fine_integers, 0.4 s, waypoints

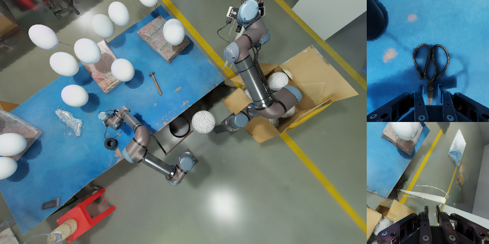R 505 -544 698, 31 -53 -79, 40 -68 62, 21. L 736 603 25, 0 0 -100, 99 -14 0, 36. Camera 134 157 1486, 12 -5 -99, -61 -79 -4
50514,-54443,69837,24060,6472,2216,2051,73645,60340,2457,-23724,-20555,-6,3641

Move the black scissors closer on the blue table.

50483,-54443,69829,24056,6452,2215,2058,73706,60456,710,-23726,-20554,-9,3602
